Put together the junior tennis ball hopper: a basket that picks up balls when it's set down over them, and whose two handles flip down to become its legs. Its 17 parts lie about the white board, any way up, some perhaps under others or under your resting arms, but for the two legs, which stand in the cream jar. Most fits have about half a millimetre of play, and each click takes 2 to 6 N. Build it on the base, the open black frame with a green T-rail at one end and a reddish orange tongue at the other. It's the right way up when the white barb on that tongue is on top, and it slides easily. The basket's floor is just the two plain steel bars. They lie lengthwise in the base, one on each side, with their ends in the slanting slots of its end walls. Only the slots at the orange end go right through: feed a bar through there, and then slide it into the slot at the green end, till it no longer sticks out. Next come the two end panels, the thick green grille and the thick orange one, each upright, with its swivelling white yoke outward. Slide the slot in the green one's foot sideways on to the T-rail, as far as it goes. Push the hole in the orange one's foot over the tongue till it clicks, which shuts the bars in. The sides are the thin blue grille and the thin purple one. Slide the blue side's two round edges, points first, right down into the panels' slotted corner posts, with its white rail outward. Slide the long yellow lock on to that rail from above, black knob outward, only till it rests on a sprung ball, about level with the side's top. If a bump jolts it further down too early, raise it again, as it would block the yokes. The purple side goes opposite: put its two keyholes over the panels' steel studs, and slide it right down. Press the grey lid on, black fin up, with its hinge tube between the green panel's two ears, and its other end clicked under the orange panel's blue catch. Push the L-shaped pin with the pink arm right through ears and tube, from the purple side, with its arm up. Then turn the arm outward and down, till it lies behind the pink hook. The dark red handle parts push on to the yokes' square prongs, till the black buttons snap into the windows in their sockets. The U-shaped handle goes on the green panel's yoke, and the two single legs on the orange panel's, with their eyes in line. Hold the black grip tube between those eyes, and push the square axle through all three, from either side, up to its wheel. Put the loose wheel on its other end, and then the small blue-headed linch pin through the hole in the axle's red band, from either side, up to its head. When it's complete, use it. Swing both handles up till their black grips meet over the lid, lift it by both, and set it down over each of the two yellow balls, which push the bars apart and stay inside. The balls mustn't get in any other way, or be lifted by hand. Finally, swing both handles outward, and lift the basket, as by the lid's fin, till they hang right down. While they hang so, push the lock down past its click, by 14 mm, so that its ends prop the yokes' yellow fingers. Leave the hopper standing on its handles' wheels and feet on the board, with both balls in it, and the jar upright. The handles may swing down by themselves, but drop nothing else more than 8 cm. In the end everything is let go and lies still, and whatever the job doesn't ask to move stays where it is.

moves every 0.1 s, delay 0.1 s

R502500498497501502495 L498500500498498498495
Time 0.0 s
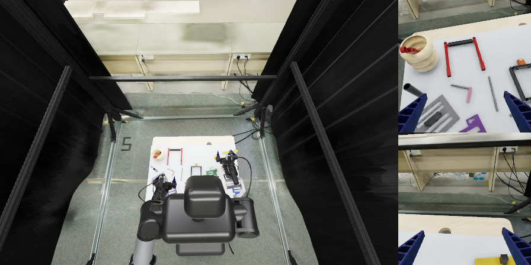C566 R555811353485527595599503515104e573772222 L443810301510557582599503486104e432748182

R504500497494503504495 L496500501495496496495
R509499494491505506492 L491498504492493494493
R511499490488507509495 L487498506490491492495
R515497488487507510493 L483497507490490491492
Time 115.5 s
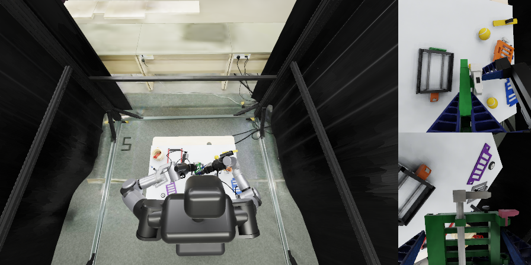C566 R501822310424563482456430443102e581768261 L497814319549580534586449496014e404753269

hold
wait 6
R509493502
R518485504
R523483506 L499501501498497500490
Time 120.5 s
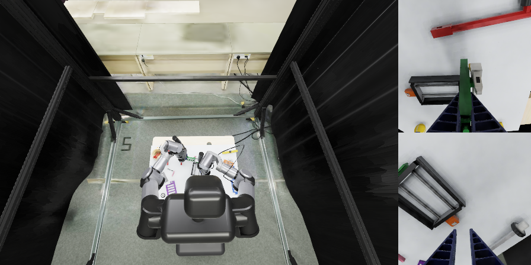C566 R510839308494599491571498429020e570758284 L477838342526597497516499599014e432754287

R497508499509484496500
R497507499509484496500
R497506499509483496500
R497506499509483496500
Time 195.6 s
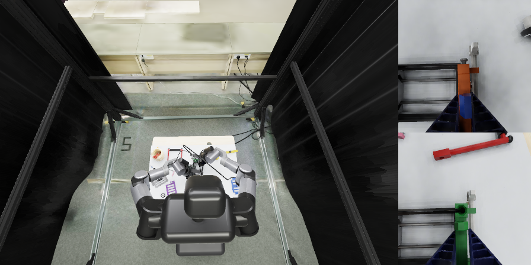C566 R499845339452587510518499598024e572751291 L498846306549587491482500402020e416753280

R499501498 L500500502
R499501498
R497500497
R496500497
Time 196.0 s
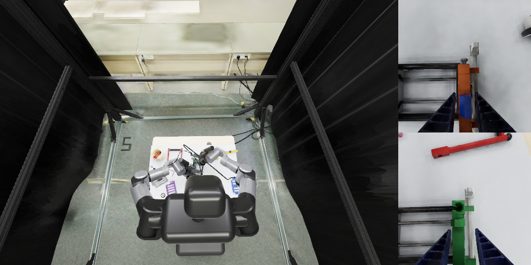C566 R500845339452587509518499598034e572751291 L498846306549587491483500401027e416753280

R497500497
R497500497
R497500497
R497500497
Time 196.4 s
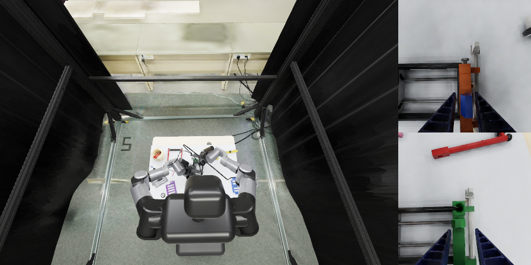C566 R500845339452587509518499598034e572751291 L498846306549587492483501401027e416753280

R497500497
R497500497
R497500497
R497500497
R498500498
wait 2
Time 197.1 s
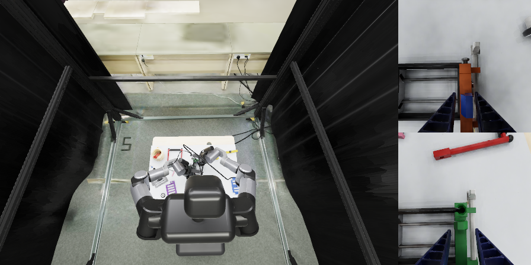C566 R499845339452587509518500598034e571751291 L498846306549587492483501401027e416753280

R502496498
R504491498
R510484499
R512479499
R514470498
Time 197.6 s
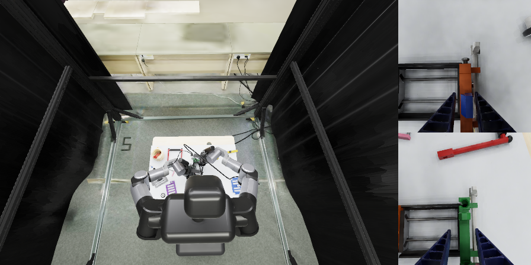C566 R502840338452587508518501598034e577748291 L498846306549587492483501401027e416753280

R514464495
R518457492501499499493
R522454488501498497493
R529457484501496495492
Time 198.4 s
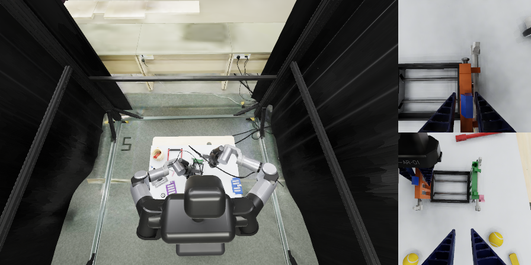C566 R523812327462592506512499599022e599730288 L498846306549587492483501401027e416753280

R517492490500498497500
R519496489500498496500
R527497484500497495500
R532497481500497494500
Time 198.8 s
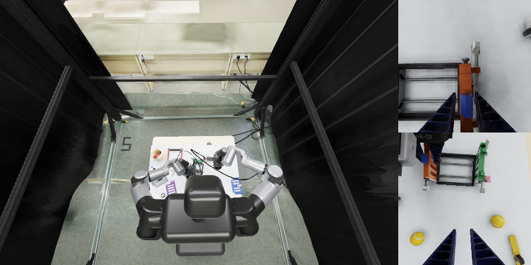C566 R532809322468595505508498600021e605727285 L498846306549587492483501401028e416753280

R520498487499498496500
R519501487499498496500
R527504484499497495500
R533506481499497494500
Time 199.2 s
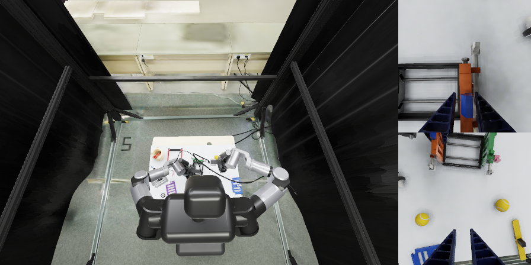C566 R542808317474597503505498600021e610722281 L498846306549587492483501401028e416753280

R521503488500498496500
R519506488500498497500
R526510484500497495500
R532513480499497494500
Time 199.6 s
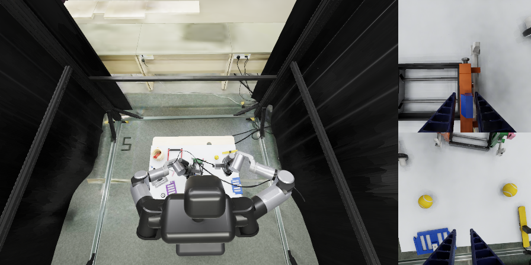C566 R553810312480598503501498600021e614719276 L498846306549587492483501401028e416753280

R519508487499498497500
R519510489499498496500
R524515487500497495500
R529519482499497494500
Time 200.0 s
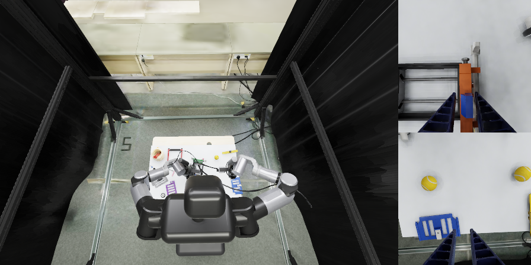C566 R562815307487599502497498600021e617717271 L498846306549587492483501401028e416753280

R518512487499498496500
R516515489499499497500
R520521488500498496500
R526526484499497494500
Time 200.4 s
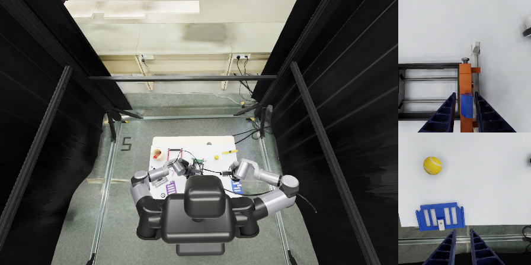C566 R570821302492600501494498600021e618718268 L498846306549587492483501401028e416753280

R516516490499498496500e501509492
R512519491499499498500e500512493
R514526493500499498500
R518531488499499497500
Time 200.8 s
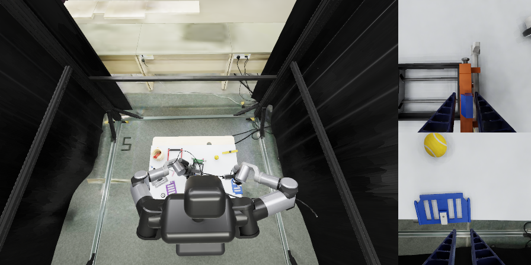C566 R577830299498600501491499600021e619721265 L498846306549587492483501401028e416753280

R512520492
R508518494
R506519497
R507520494
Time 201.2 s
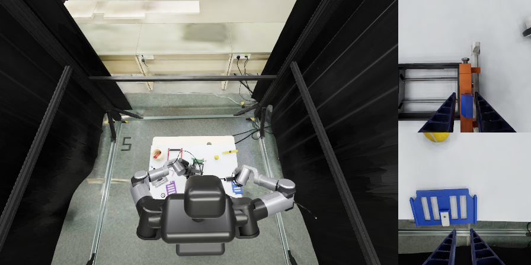C566 R582839296499600500490500600021e618726264 L498846306549587492483501401028e416753280

R506516496
R505513497
R504510497
R503507498
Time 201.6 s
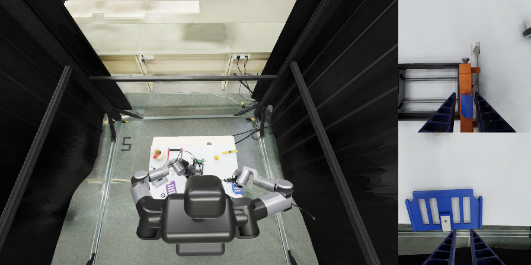C566 R583845295499600500490500600021e617729263 L498846306549587492483501401028e416753280

R502506498
R501507499
R501508498
R502508498
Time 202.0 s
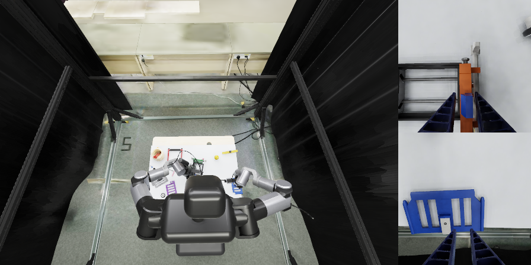C566 R584847295499600500490500600021e617731263 L498846306549587492483501401028e416753280

R502506499
R502503499
hold
hold
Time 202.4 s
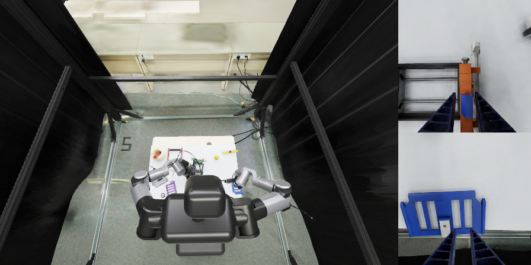C566 R584849295499600500490500600021e616732263 L498846306549587492483501401028e416753280

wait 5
R500503500
R501505500
R500507499
R500507499
R499506499
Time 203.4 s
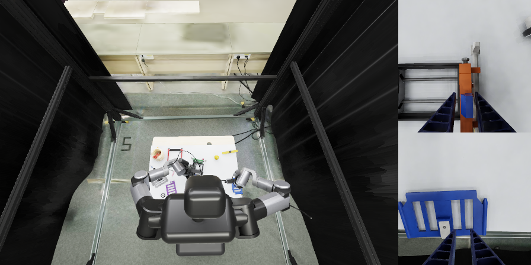C566 R585851295500600500490500600021e616733263 L498846306549587492483501401028e416753280

R499506500
R499507500
R500505500
R500505500
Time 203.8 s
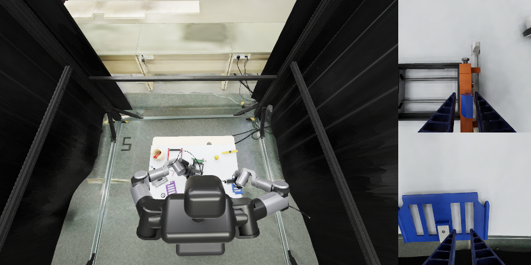C566 R585853295500600500490500600021e615735263 L498846306549587492483501401028e416753280

R499507500
R498506499
R499505499
R499507500
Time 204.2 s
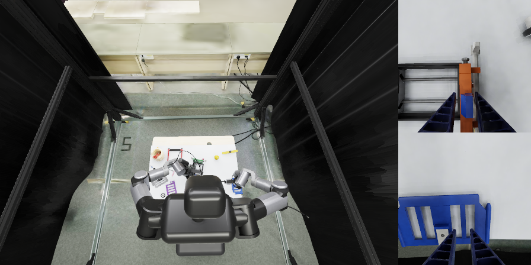C566 R585855295500600500490500600021e614736263 L498846306549587492483501401028e416753280

R499506500
R499505500
R499506500
R499506499
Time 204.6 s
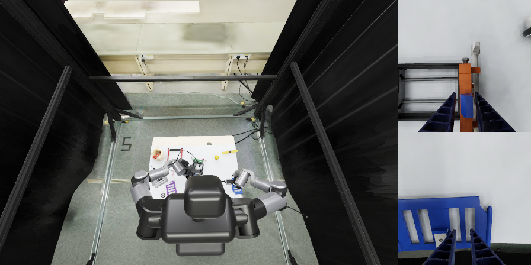C566 R585858295500600500490500600021e613738263 L498846306549587492483501401028e416753280

R499505500
R499503500
hold
hold
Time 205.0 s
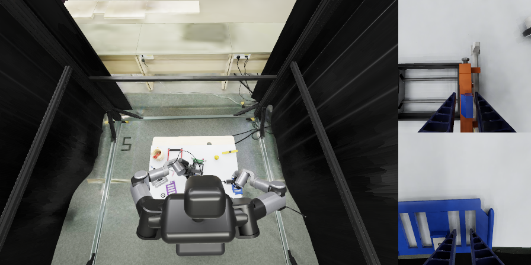C566 R585860295500600500490500600020e613739263 L498846306549587492483501401028e416753280

hold
R498500500
R497500500
R497500500
R497500500
R497500500
R498500500
R498500500
R497500500
R497500500
R497500500
R497500500
R497500501
R497500501
R497500500
R497500500
R497500501
R497500501
R497500500
R497500500
R497500501
R497500501500500500481
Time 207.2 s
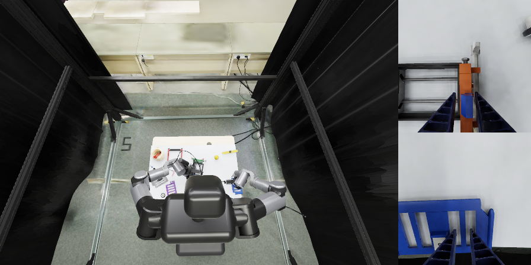C566 R585860295500600500490500599020e613739264 L498846306549587492483501401028e416753280

R497500500500500500481
R498500500500500500492
R498500500500500501494
R498500500500500501494
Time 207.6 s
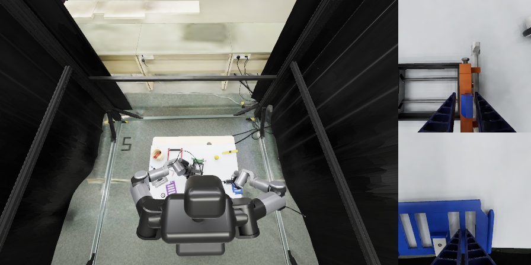C566 R585860295500600500490500599007e613739264 L498846306549587492483501401028e416753280

R498500500500500500494
hold
hold
hold
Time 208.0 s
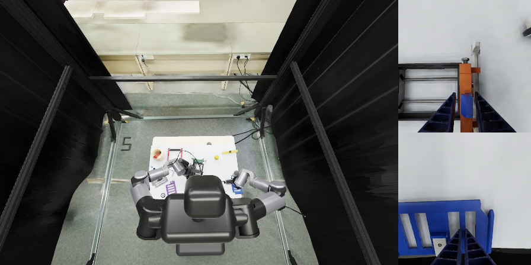C566 R585860295500600500489500599007e613739264 L498846306549587492483501401028e416753280

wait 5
R498495500 L498495501
R498490500 L495490501
R500480502 L491483502
R499473503 L490478503
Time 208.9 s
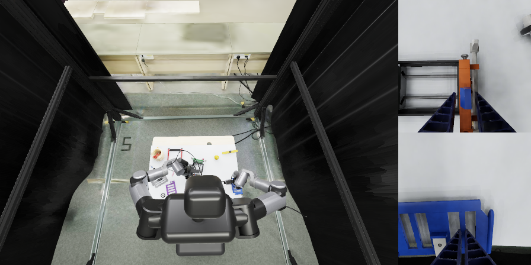C566 R584857294500600500489500599007e614737264 L496844306549587492483501401028e413751280

R493469507499504501494 L493473504504502499500
R488467509498507501494 L497469503508504498500
R486471512498511500494 L501471501513506497500
R486477510497515500494 L505474500516507497500
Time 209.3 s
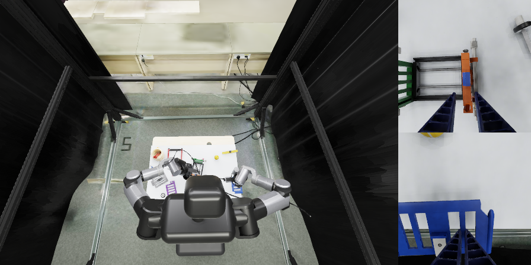C566 R582845295500600497498503600007e616731265 L492833308550587498480509402028e406746279

R485481510496517501494 L506475497517507496500
R485482510496518501494 L506475497517508496500
R486484510496518500494 L506475497516507497500
R485484509496517500494 L507474498517507497500
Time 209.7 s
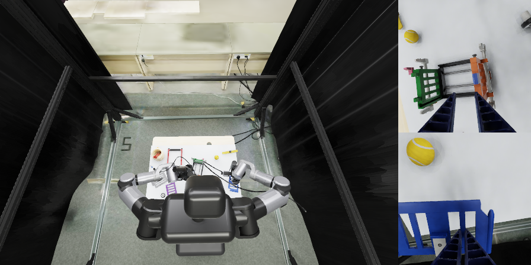C566 R576837298499599490523510597007e614731269 L494823308553583515471534411028e400743274

R484484510496517501494 L506476498517507497500
R483484510495517501494 L506477497516507497500
R483484510495518500494 L506477498516507496500
R482485511496518500494 L506478498517507496500
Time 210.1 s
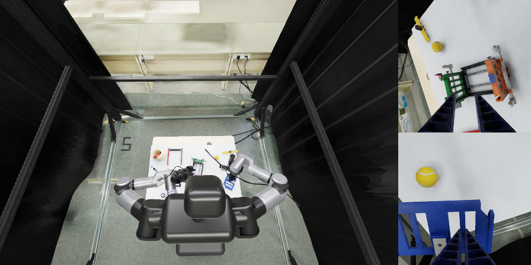C566 R569831300495598483547517586007e611732274 L496813309558576530464557426028e396744268

R482485510496517501494 L505481498517507497500
R481485510496517501494 L506482497516507497500
R481485510495518500494e491507508 L505485498516507497500
R480486510495518500494e491508508 L504488498517507497500
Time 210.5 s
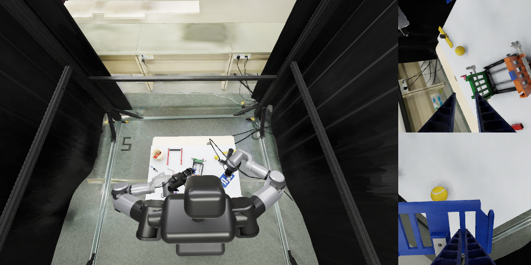C566 R562826303490597478568523570007e608733278 L498805309564564542459575448028e393745260

R479487509496518501494 L503492499516506497500
R480487509496517501494 L503495499516506497500
R480487509495517501494 L507503503512505498500
R480487509495518501494 L510509505508503499500
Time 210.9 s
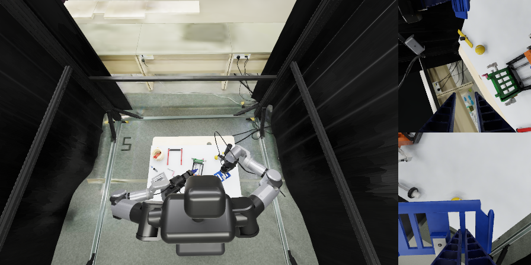C566 R553821305484595474584527547007e604735281 L501801309571551549458586472028e392748251

R480488509495518500494 L511508508505501499500
R480489509495518500494 L510509507
R479490508496517501494 L506505505
R480490508496517501494 L503501502
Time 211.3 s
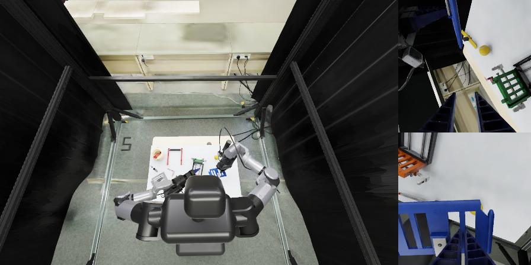C566 R545816308477593472593530521007e601737284 L504804311572547551458588477028e395753250

R480491508495518501494
R481492508495518501494
R482493507496517501494
R482494507496517501494
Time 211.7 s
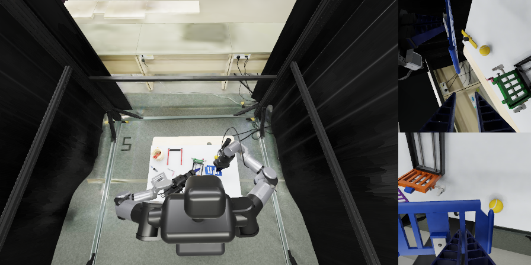C566 R537814310469591473595530494007e599738285 L505805312572547551458588478028e396753250

R482496505495518501494
R482497505495518501494
R483498504495515501494
R485500503496511501494
